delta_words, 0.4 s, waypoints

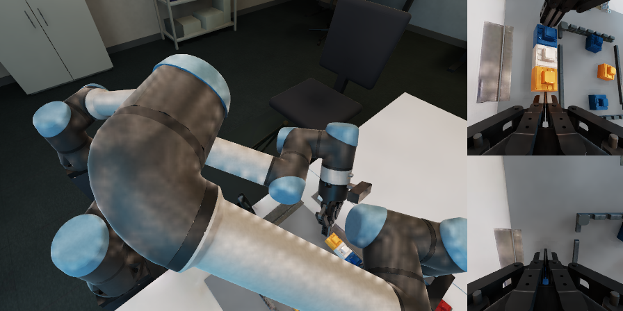R 339 639 153, -7 99 11, -79 1 -61, 1. L 267 639 257, -1 84 -54, -73 -38 -57, 1. Camera 712, 0 77 64, 100 0 0

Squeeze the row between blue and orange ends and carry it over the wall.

R down 19 away 6 tipleft 1 close 1 L right 2 down 14 ccw 1 close 1
